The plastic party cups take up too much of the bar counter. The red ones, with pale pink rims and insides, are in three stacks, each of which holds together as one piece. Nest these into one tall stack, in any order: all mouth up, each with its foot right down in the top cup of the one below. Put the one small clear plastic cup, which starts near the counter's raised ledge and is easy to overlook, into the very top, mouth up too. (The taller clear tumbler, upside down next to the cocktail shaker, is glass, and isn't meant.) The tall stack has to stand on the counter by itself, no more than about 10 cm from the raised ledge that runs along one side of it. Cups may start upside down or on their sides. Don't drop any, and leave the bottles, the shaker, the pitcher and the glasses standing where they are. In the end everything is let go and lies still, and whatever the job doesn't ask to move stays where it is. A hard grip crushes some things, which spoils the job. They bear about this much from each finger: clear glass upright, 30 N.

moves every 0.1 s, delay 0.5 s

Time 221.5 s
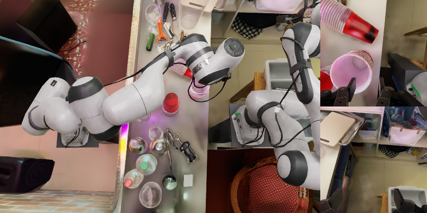C578 R633721390502587548600496502090e615679239 L557758334500600500600500500045e446684287

L500504498
L501510498
L502523498
L503537498
L503549500
L503556502
L503549502
L502539502
L501523502
L501512502
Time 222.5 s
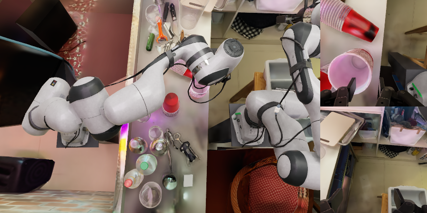C578 R633721390502587548600496502090e615679239 L557762332500600499600500500045e447685287

L501506502
L501505501
L501505501
L501505500
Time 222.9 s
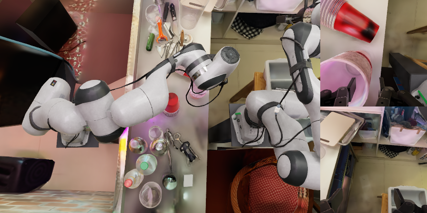C578 R633721390502587548600496502090e615679239 L558776332499600499600501500045e449689286

L500505500
L499504499
L498502498
L499500498
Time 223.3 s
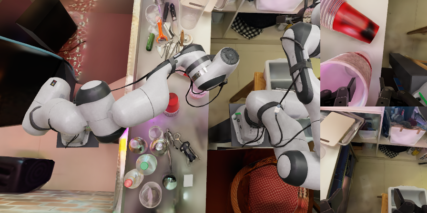C578 R633721390502587548600496502090e615679239 L558776333499600500600501500045e450689286

L499499498
L499498498
L499498498
L499498498
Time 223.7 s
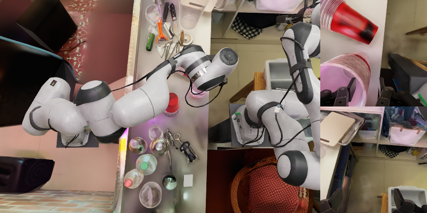C578 R633721390502587548600496502090e615679239 L558778333500600500600500500045e450689285

L499498499
hold
hold
hold
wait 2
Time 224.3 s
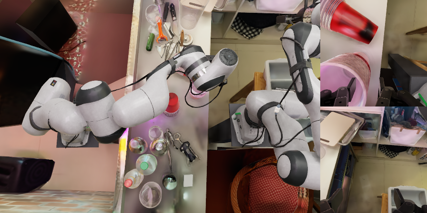C578 R633721390502587548600496502090e615679239 L558778333500600500600500500045e450689285

hold
L500500500500500500460
L500500500500500500460
L500500500500500500460
L500500500500500500471
L500500500500500500487
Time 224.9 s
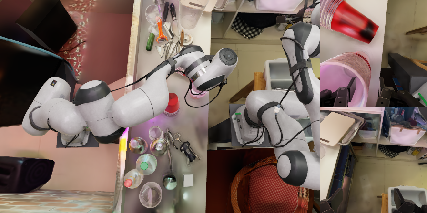C578 R633721390502587548600496502090e615679239 L558777333500600499600500500045e449689285

L500500501501500500491
L500500501501500500491
L500500501501500500491
hold
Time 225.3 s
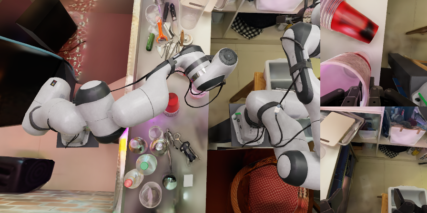C578 R633721390502587548600496502090e615679239 L558777333500600499600500500009e449689285

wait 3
L500497501
L500493501
R494502496 L499483501
R487503492498500500500 L498472501
R470508480496500500500 L488460504
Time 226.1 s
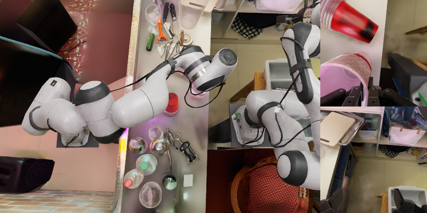C578 R633721390502587548600496502090e615679239 L558777333500600500600500500009e449689285

R453511470495501501500 L476452507
R433515456493501501500 L455450513
R421517446493501501500 L436452517
R418518441494501501500 L419459519497500502491
R420519440494502501500 L410465518496500502491e435442497
R424520442494502501500 L404472518496501501491e426442503
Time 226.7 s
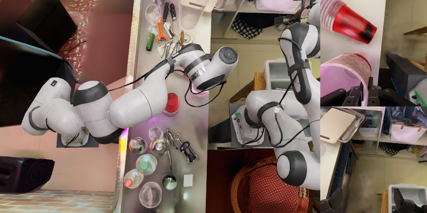C578 R628723387503590544600495503090e615680238 L557770334502600501600498500009e446685284

R427520444494502502500 L401478518496501500491
R428520446493502502500 L405486517497502500491
R427520447492502502500 L413493513496502499491
R449512462495502501500 L441500504495502499491
